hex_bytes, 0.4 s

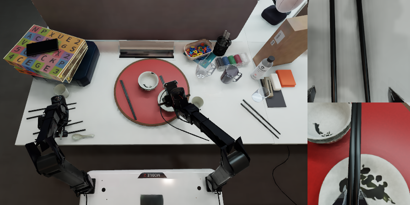R 96 904 427, -24 70 67, 94 0 34, 12. L -474 975 277, -42 91 -6, -17 -1 99, 73. Camera 1024, 1 92 39, 100 -1 0

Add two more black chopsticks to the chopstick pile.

9025778F3800800800FFF8797DB86183C80978B2A4
